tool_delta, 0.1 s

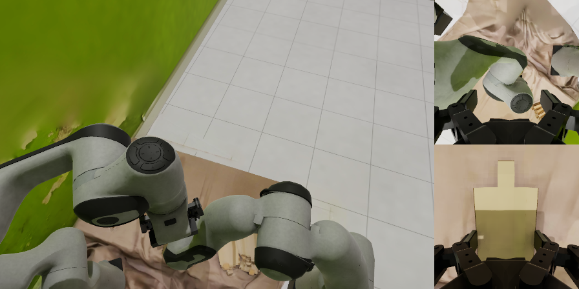R -170 1153 270, 0 100 1, 99 0 -11, 73. L -100 666 190, -1 100 -4, -95 -2 -31, 85. Camera 1173, 1 84 54, 100 -1 0

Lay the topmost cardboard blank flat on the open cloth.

R500495504500500500488
